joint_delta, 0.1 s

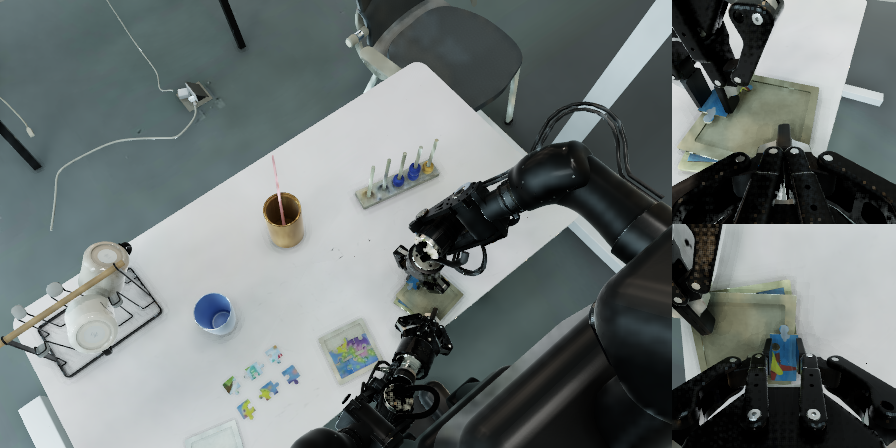R joints 78 0 -37 64 57 -30 -27, 314 -108 22, 0 0 -100, 98 18 0, 27. L joints -35 -1 19 -64 -54 -18 -17, 232 -89 22, 34 -80 -49, -92 -39 0, 0. Camera 157 236 1108, 32 -24 -92, -60 -80 0

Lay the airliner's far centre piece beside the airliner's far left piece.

R506498501502500500496498 L500500500500500500500501
